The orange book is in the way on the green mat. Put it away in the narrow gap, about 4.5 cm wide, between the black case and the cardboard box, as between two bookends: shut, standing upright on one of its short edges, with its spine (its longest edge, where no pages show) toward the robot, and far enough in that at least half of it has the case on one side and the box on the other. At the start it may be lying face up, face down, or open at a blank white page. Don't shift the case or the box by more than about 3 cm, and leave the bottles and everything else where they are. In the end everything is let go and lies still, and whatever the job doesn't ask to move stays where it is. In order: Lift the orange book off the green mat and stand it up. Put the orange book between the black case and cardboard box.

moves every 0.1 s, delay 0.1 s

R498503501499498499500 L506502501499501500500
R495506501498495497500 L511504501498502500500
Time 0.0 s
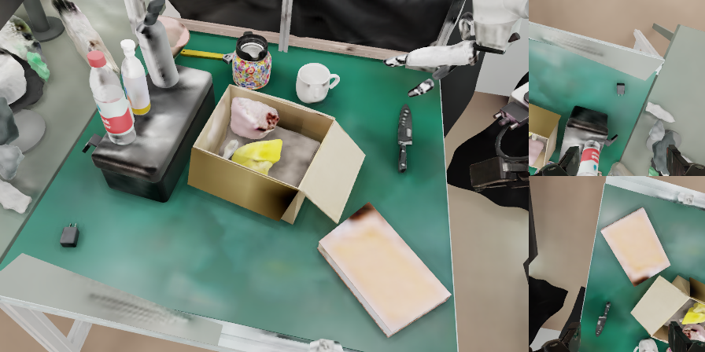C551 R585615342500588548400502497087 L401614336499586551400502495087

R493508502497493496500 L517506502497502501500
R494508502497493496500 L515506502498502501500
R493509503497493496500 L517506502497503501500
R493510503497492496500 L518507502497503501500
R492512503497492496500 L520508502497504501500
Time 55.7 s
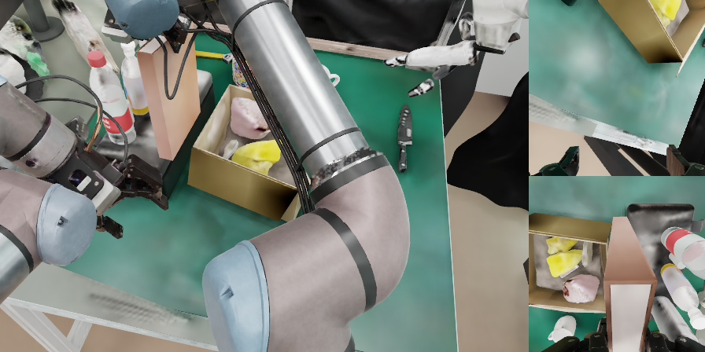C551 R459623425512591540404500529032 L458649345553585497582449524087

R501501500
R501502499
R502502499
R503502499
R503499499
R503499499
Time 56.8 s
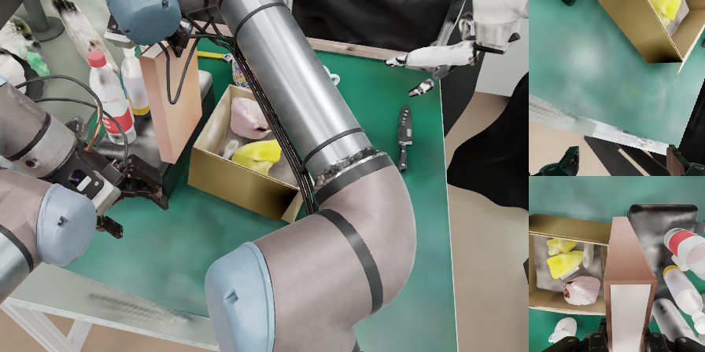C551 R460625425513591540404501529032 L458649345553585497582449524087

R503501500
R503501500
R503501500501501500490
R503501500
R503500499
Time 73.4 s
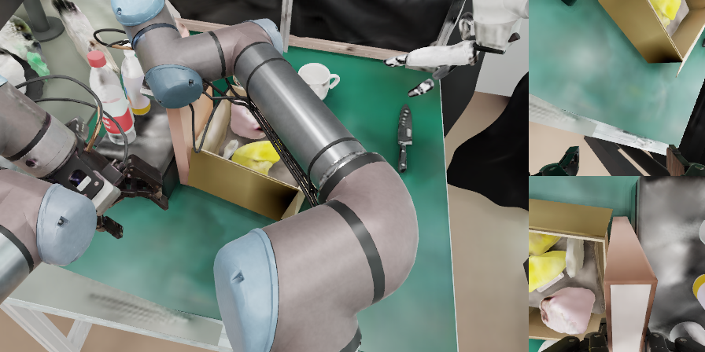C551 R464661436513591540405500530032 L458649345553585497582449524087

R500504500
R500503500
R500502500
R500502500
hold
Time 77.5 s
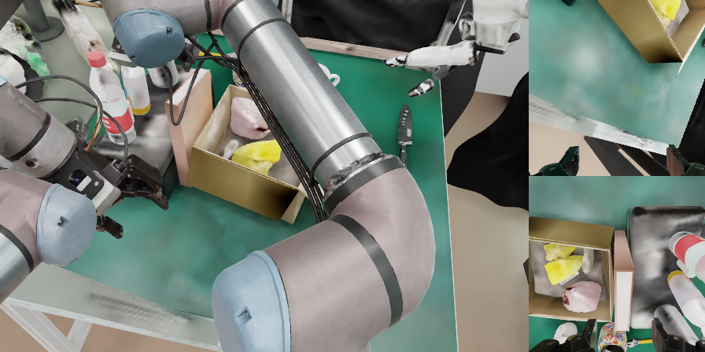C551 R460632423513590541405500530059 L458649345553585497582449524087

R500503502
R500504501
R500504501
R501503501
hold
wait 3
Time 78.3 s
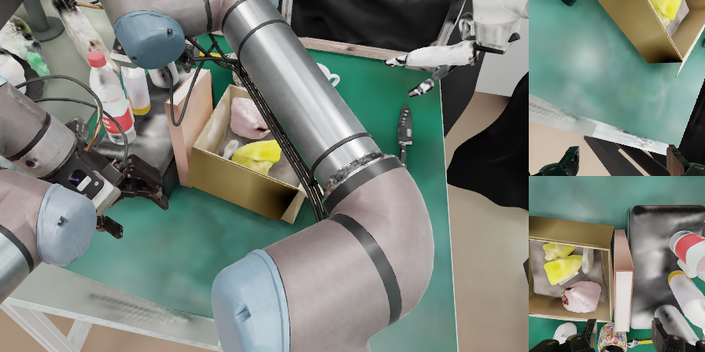C551 R460633424513590541405500530059 L458649345553585497582449524087

hold
hold
hold
hold
hold
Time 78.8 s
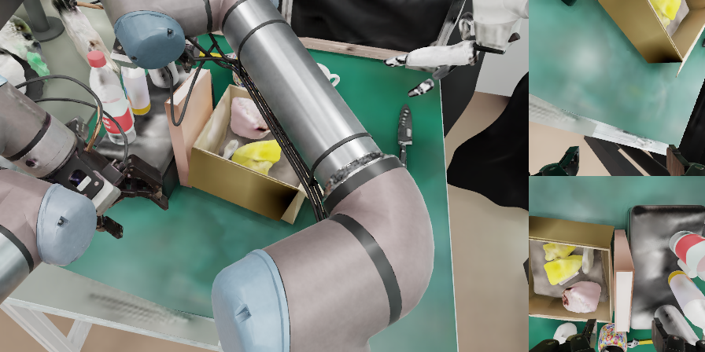C551 R460633424513591540405500530059 L458649345553585497582449524087

hold
hold
hold
hold
hold
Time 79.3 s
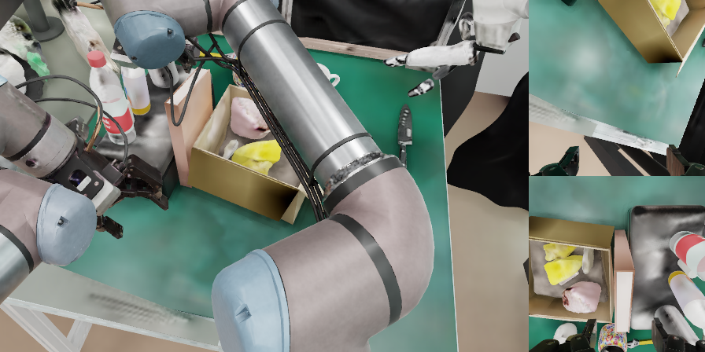C551 R460633423513591540405500530059 L458649345553585497582449524087

done
